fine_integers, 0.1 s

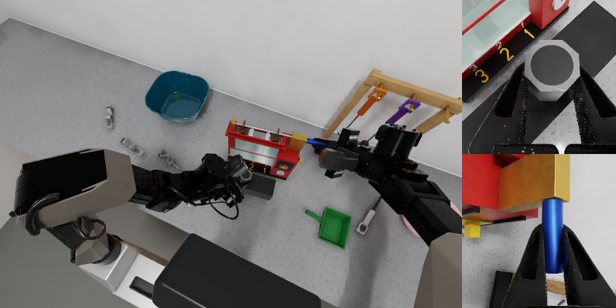R 475 -90 209, 38 78 -50, 70 12 71, 15. L 327 55 136, 66 -48 -58, -59 -80 0, 32. Camera 128 4 727, 38 18 -91, 42 -91 0
47480,-9016,20878,-13548,-22879,-15248,1498,32676,5491,13561,24355,-8053,12574,3199

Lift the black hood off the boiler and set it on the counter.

47470,-9037,20882,-13567,-22883,-15229,0,32316,5290,11440,24405,-8090,12518,0
